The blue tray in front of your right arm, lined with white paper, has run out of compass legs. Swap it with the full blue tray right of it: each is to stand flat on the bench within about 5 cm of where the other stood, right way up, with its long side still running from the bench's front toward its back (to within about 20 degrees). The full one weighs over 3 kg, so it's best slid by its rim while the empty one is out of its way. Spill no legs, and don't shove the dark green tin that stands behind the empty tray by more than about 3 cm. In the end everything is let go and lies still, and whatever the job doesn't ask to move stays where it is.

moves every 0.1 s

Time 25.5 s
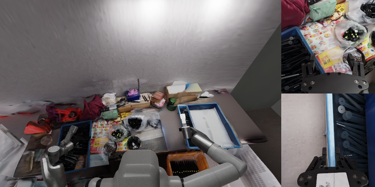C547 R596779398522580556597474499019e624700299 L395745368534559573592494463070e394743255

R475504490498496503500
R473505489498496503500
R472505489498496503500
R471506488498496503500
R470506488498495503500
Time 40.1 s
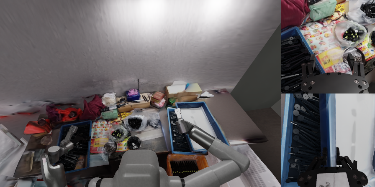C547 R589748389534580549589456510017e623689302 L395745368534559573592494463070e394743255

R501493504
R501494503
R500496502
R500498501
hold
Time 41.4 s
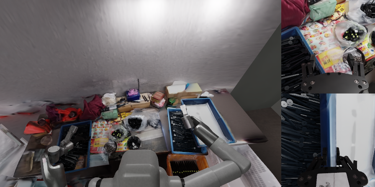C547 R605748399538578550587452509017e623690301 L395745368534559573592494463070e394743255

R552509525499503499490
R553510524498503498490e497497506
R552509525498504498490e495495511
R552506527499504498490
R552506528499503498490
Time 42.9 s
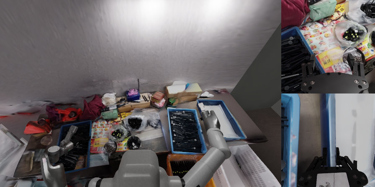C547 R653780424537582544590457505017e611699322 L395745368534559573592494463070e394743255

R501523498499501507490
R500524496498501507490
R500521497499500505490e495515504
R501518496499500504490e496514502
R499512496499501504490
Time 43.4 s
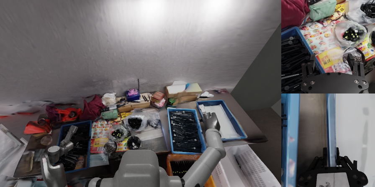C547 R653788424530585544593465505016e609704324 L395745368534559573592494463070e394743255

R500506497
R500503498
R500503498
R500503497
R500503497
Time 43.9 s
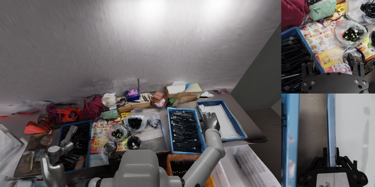C547 R653788424529585544594465505016e608705325 L395745368534559573592494463070e394743255

R500503498
R501502498
R501501499
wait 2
R500501499500500500528
R500501499500500500528
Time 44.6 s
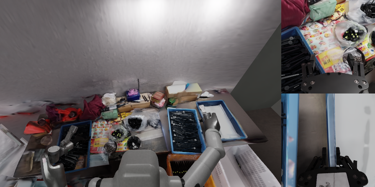C547 R653789423529585544594466504027e609705325 L395745368534559573592494463070e394743255

R500501499500500500523
R499500500500500500507
hold
hold
hold
R496488500
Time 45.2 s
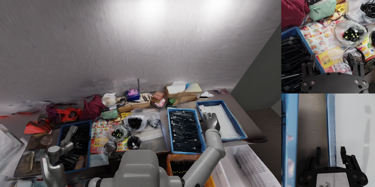C547 R653789423529586543594466504042e610704323 L395745368534559573592494463070e394743255

R492477500
R487461497
R485453491
R487453485
R489458481
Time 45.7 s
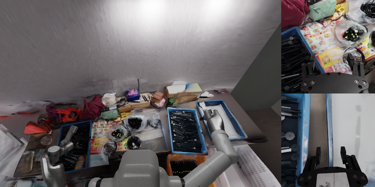C547 R647771417529586542594466504042e617695314 L395745368534559573592494463070e394743255

R493469483
R494477489
R497488495
R499495500
hold
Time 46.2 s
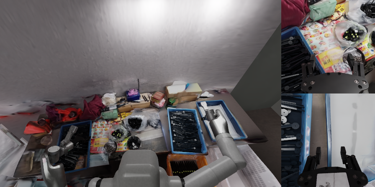C547 R646763413529585543594466504042e621692307 L395745368534559573592494463070e394743255

hold
hold
hold
hold
hold
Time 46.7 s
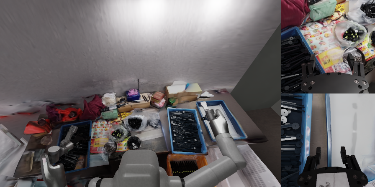C547 R646763413529585543594466504042e621692307 L395745368534559573592494463070e394743255

hold
hold
hold
hold
hold
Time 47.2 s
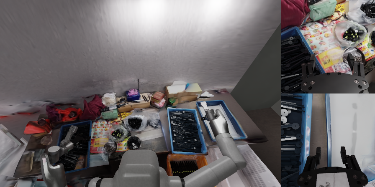C547 R646763413529585543594466504042e621692307 L395745368534559573592494463070e394743255

done
